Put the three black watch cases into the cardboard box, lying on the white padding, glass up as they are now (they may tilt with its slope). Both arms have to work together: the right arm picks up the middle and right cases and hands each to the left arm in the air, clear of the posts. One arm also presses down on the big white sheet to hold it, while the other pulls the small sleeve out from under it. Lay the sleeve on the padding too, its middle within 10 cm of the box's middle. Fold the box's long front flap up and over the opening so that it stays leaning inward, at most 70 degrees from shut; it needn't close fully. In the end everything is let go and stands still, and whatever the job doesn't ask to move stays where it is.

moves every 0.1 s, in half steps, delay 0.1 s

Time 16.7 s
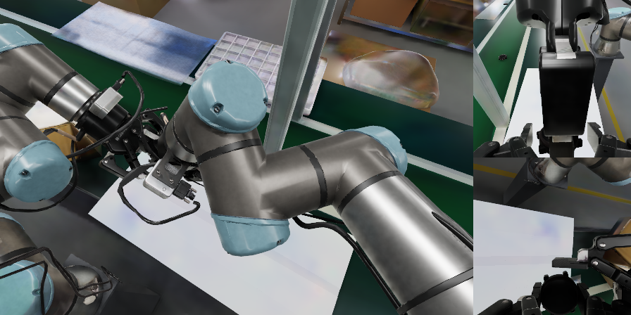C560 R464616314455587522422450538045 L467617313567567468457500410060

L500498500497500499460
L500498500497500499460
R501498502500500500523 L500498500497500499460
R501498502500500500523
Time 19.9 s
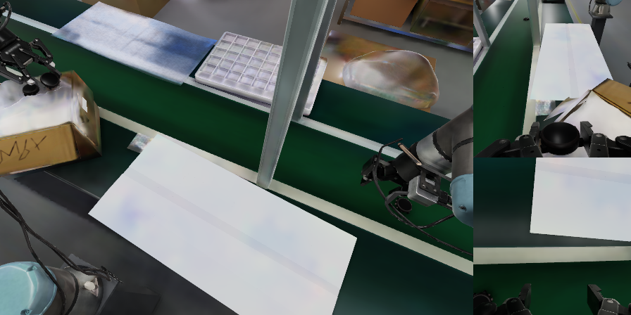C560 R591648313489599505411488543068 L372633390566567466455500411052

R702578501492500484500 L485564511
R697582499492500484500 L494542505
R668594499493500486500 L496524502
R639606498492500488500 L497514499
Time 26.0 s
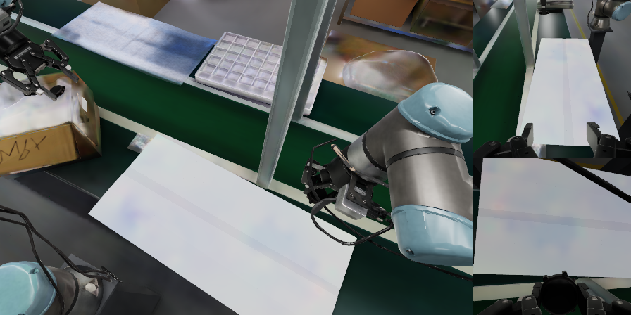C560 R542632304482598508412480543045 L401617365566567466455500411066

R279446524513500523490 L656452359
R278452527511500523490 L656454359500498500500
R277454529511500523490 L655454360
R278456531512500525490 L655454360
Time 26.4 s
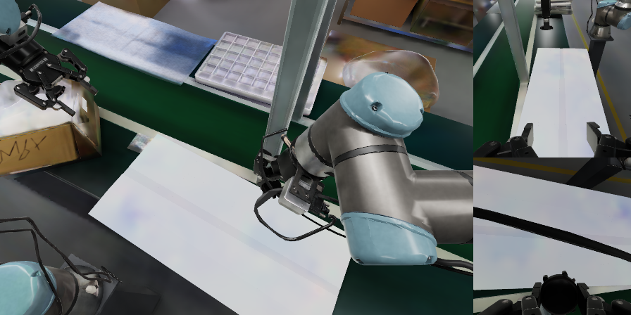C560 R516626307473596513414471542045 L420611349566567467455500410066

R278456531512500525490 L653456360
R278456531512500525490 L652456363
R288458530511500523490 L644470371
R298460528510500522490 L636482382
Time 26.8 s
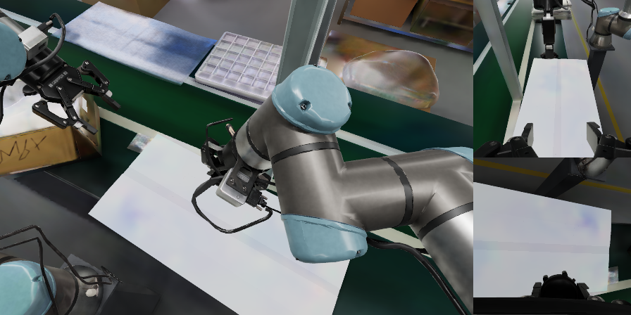C560 R490621311464592517418460540045 L438605332566568467456500410066

R336468523509500518490 L611502407
R366474517507500514490 L587518432
R412482511505500511490 L557520457
R446488508503498507490 L534516475
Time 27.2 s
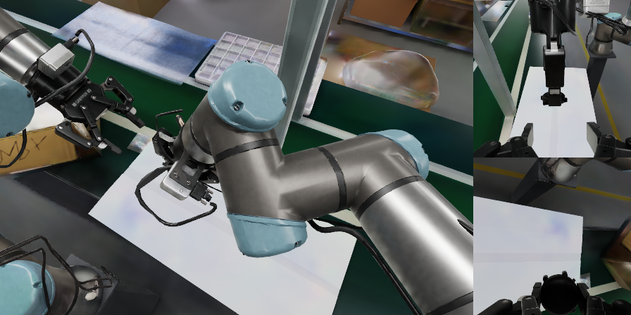C560 R469617314457588520421453539045 L453605321566568467456500410066

R471492505 L520510486
R486494502 L509504491
R492494502 L505502496
R496496502
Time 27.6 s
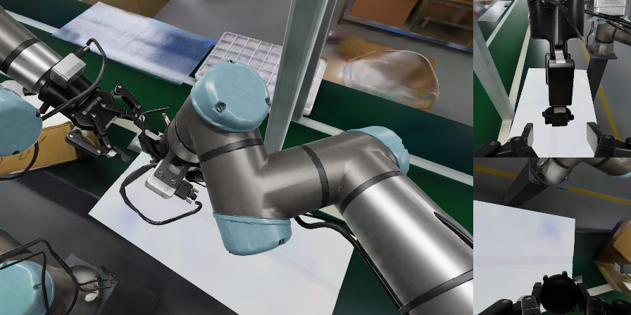C560 R464617314455587521422450538045 L456606318566567467456500410066

R496496502
hold
hold
hold
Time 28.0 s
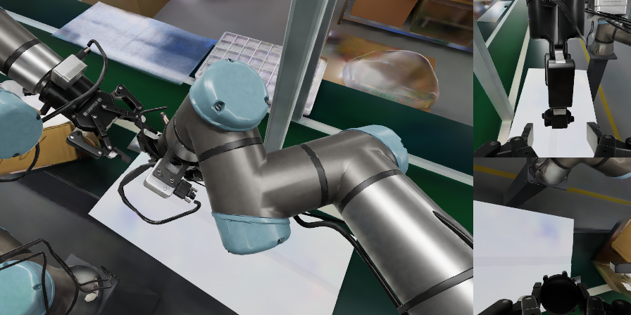C560 R464616314455587521422450537045 L456607318566567467456500410066

hold
hold
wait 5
L516514492500498500506
L530528484500498500506
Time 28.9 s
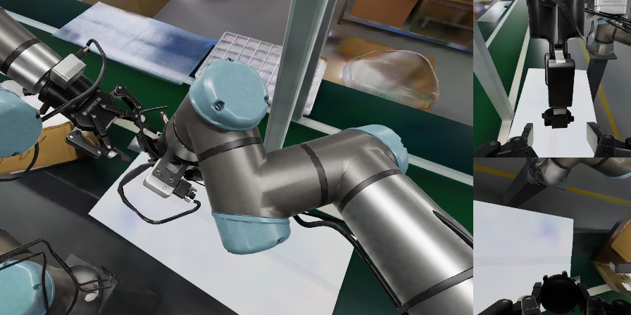C560 R464616314455587521422450537045 L456606318566567467456500410066

L548546475500498500506
L561558466500500500506
L560558467
L556554469
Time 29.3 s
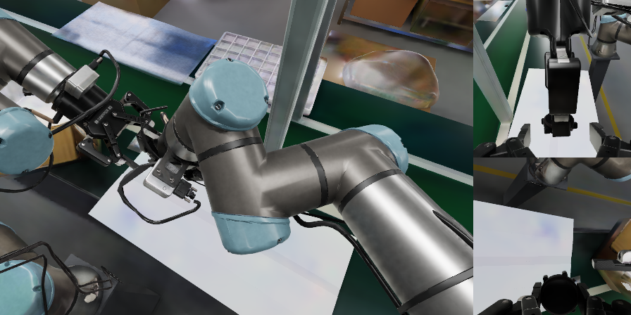C560 R464616314455587521422450537045 L461611316567567468457500410072

L538540477
L524528486
L514518491
L506510495
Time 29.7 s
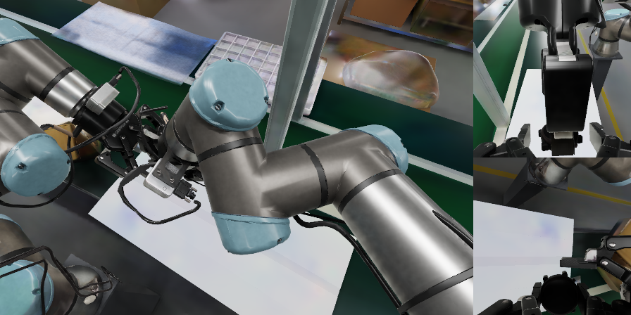C560 R464616314455587521422450537045 L466616313567567468456500410072

L503506496
L501504497
hold
hold
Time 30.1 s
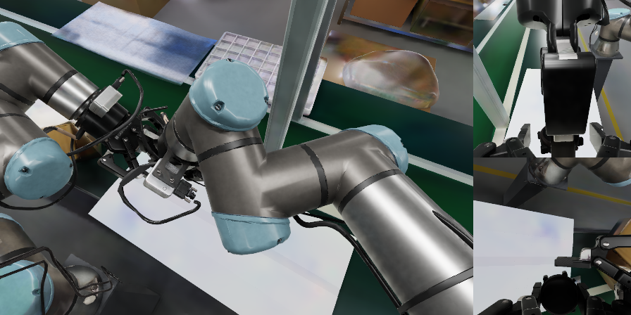C560 R464616314455587521422450537045 L467616313567567467456500410072

hold
hold
hold
L498498501500500500460
L498498501500500500460
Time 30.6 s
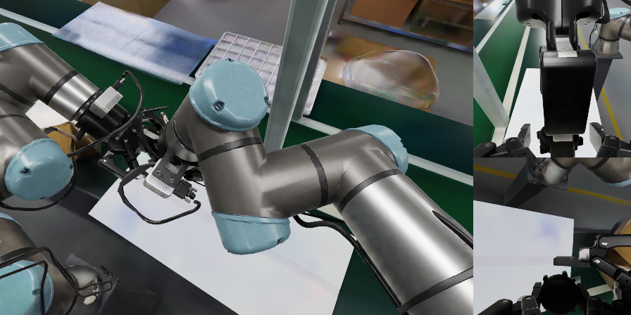C560 R464616314455587521422450537045 L467617313566567467456500410072

L498500501500500500460
hold
L500498500500500500460
L502498499499500498460
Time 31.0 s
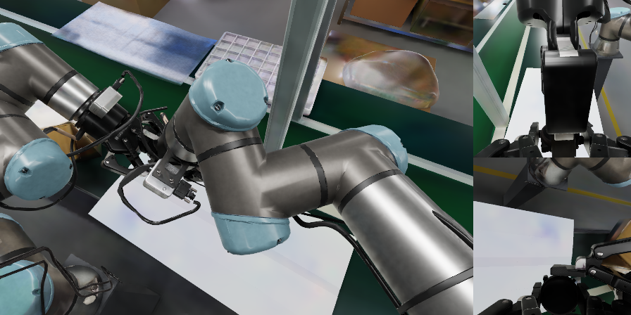C560 R463616314455587521422450537045 L467617313566567468456500410053

L502498499499500498460
R503498501502502499523 L502498499499500498460
R503498501502502499523
R503500501502502499523
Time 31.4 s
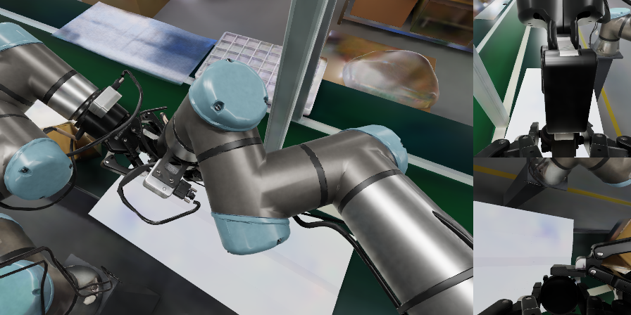C560 R463616314455587521422450537045 L467617313567567468456500410053

R503500501500500500523
R506490499500500500522
R511478495500500500507
R525460488 L480502509
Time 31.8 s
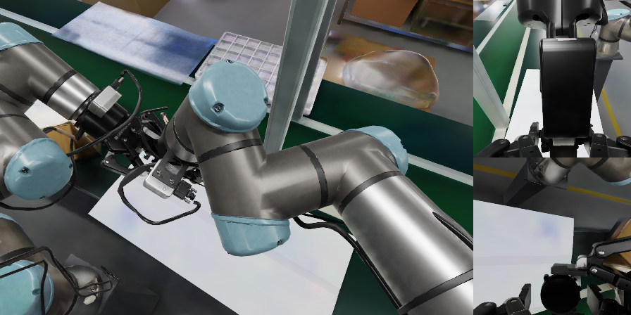C560 R464616314455587522422450538068 L467616313567567467456500410053

R538444482501500497500 L460502519
R561470471499502489500 L418502542
R579500460500502482500 L384500560
R591542454500504476500 L350502581
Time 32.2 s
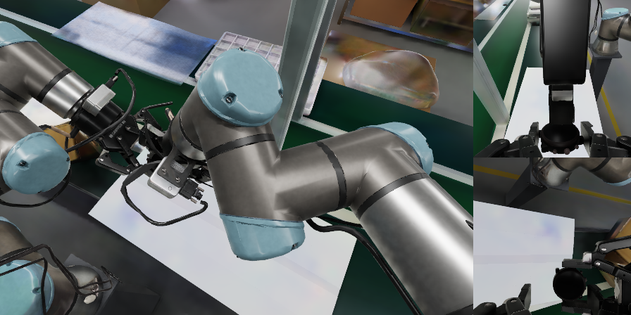C560 R469611312457588522421452538068 L461617316567567467456500410053

R598576451499504470500 L328504595
R600598450498504468500 L317508610
R598608451500504467500 L313512618
R598614451499504465500 L312518626
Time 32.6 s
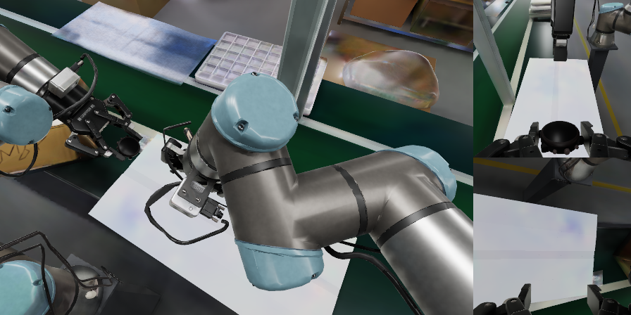C560 R479619307467592522417461539068 L443618326567567467456500410053

R598616451499504465500 L313522632
R598618451499504465500 L312524636
R600618450499504465500 L313526638500502500490
R598620451500504467500 L314528640
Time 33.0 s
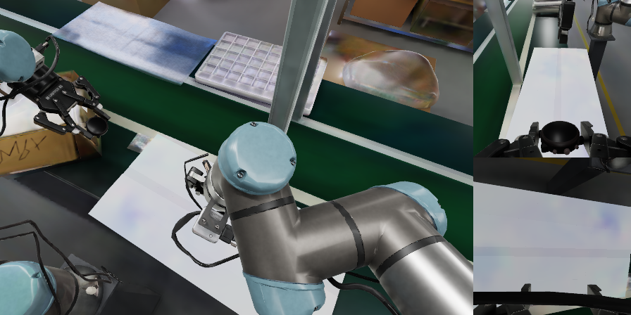C560 R491633301481596522413473541068 L421620342567567468457500410053

R597622452500504467500 L314528640
R588626458499504470500 L314530640500504500490
R581632461500502471500 L317530641
R564636472499502479500 L323536636
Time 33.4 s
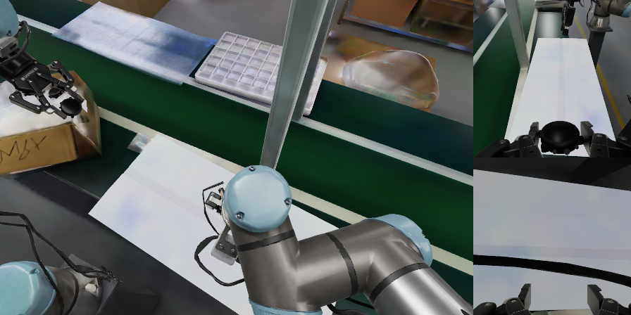C560 R502647295494597522411485542068 L400624359567567467456500410053

R550642480499502483500 L331544629
R532632489499500489500 L369566598
R520620495499500494500 L405588570
R513596498 L442590541
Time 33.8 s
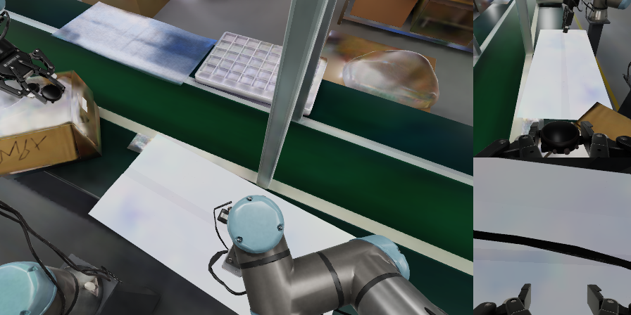C560 R509664293502598522410492543068 L380629374566567466455500411053

R507576501 L468584522
R504552500 L483560510
R503532501 L491540504
R502518499 L496522500
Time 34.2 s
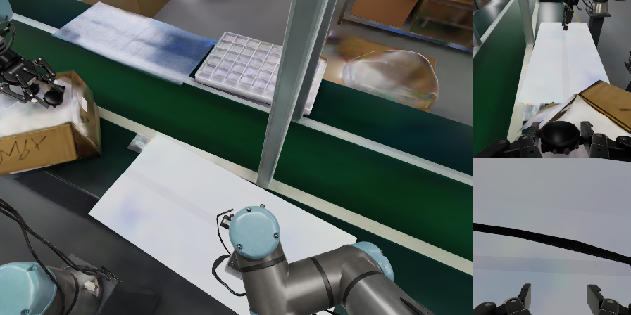C560 R510673293503598522410493543068 L375638378566567466455500411053

R502510499 L497512499
R502506499 L497506499
R502504499 L499504498
hold
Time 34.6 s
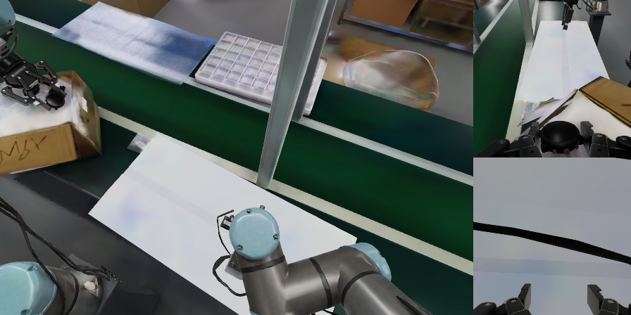C560 R510675293503598522410493543068 L375641378566567466455500411053

hold
hold
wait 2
R498500501500500500460 L500498500500500500514
R498500501500500500460 L500498500500500500513
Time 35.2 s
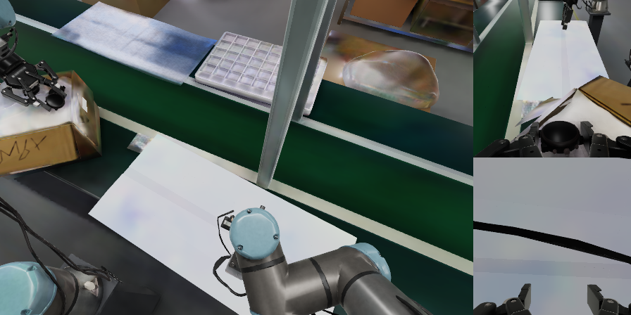C560 R510675293503598521410493543068 L375641378566567466455500411053

R498500501500500500460 L500498500500500500513
L500498500500500500513
R498498501500500500460 L500478500500500500508
R498498501500500500460 L501458502
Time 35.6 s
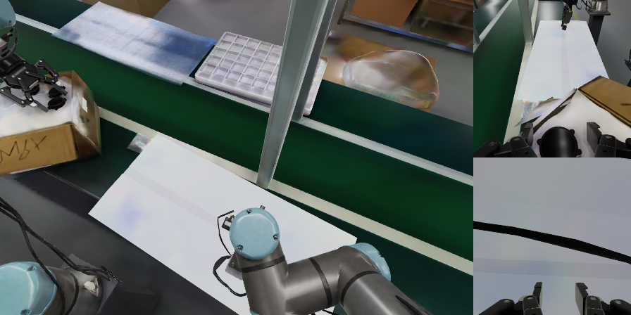C560 R510675292503598521410494543035 L375641378566567466455500411066

R500498500500500500471 L521424501505500511500
R500500500500500500472 L542394500510498522500
R500500500500500500480 L591416496520494546500
R500500500500500500493 L632444494529490566500
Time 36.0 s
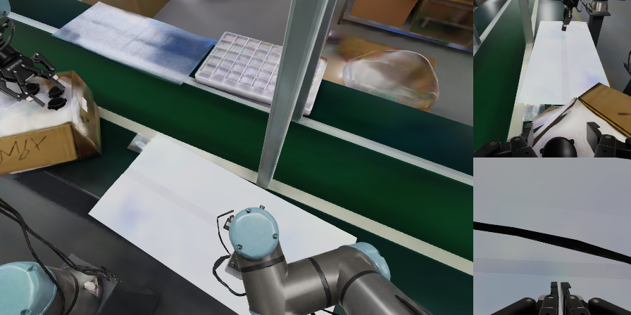C560 R510675293503598521410494543004 L377634378564570467455499411066

L666482489537486582500
L685506489541484591500
R500514500 L688538490545482594500
R500530500 L685564489546482591500
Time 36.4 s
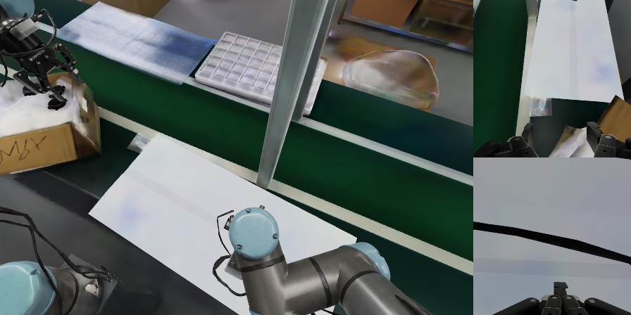C560 R510675293503598521410494543000 L395630377539590479459496409066

R500548500 L650608490540486574500
R502562499 L616646491532488558500
R501560497 L572676492523492538500
R501556497 L537698493513496523500
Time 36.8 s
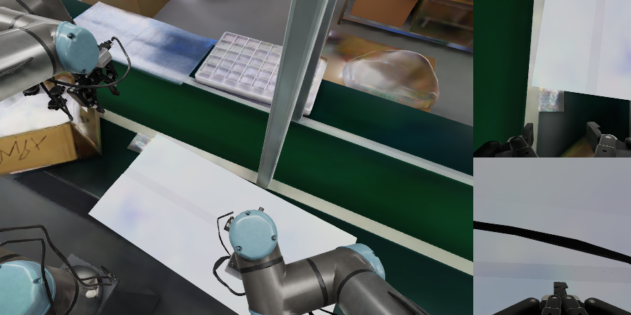C560 R510679293503598521410493543000 L414641376507600495465498406066

R501544497 L513700494508498512500
R501536497 L499696494503500505500
R501530497 L495664494
R501526497 L493632495
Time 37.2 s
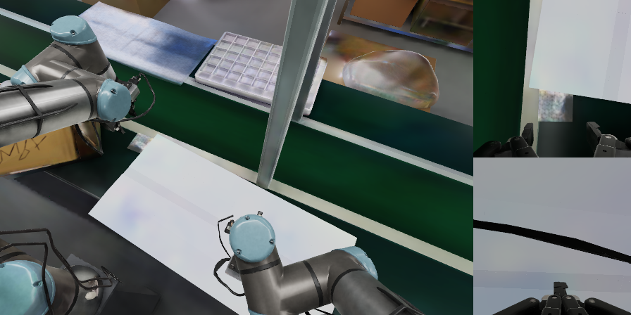C560 R510685293503598521410493543000 L417665375500600500466500406066

R501518497 L496588495
R501512497 L496554497
R502508499 L497530499
R502506499 L499516498
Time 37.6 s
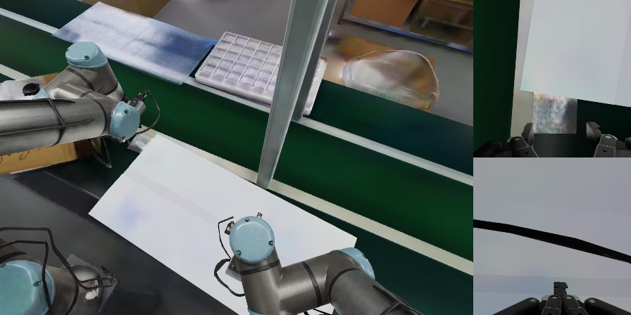C560 R510687293503598521410493543000 L416677375500600499466499406066

R502504499 L499508498
hold
hold
hold
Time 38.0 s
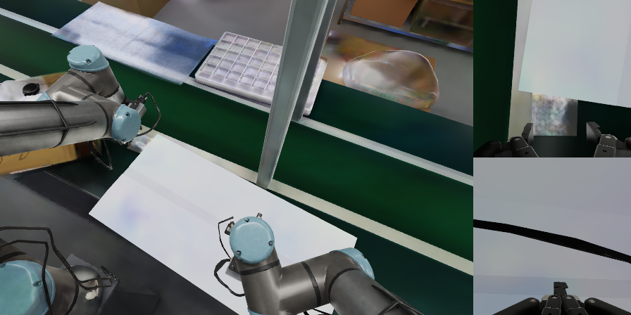C560 R510688293503598521410493543000 L416679375500600499466499406066

hold
hold
R499502498 L502512504502502499512
L501528506502504499512
L502550508504506498512
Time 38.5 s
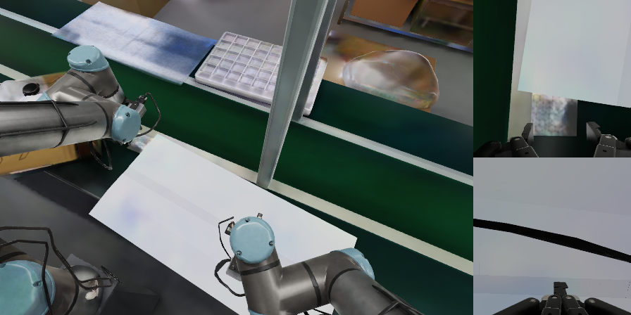C560 R510688293503598521410494543000 L416679375500600500466500406066

L502568508504508500512
L502564508504508500500
L501556506502506499500
L502544504
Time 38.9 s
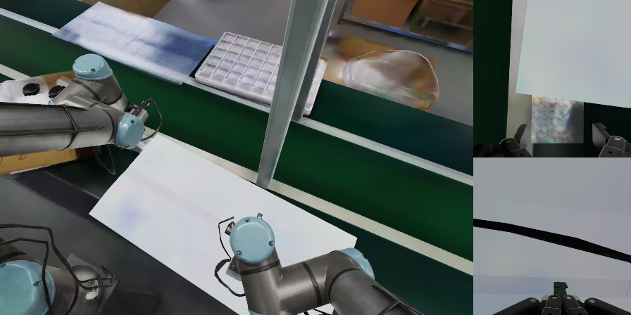C560 R510688293503598521410494543000 L416686376500600501463501407078

L501532502
L500522500
L500514500
L500508500
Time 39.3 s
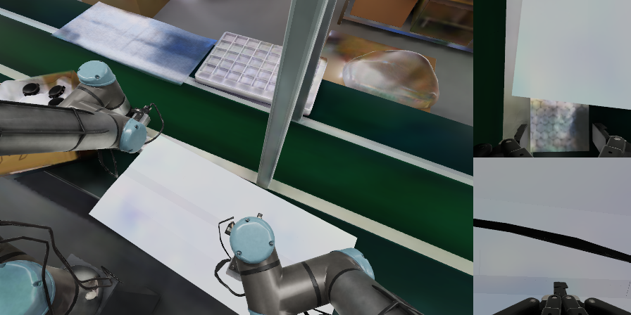C560 R510688293503598521410494543000 L416690376501600501462502407078

L500504500
hold
hold
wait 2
R499502498 L500500500500500500485
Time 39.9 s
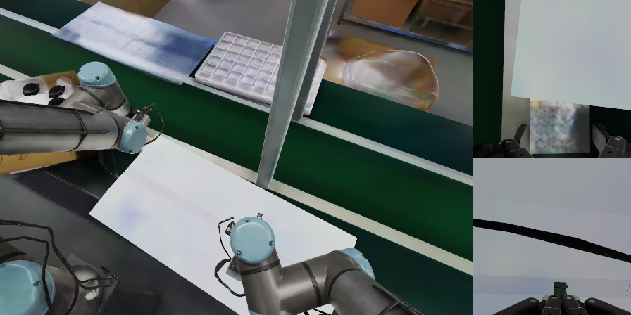C560 R510688293503598521410494543000 L416691376501600501462501407078

R499504498 L500500500501500502485
R499504498 L500500500501500502485
hold
L499500498500500500494
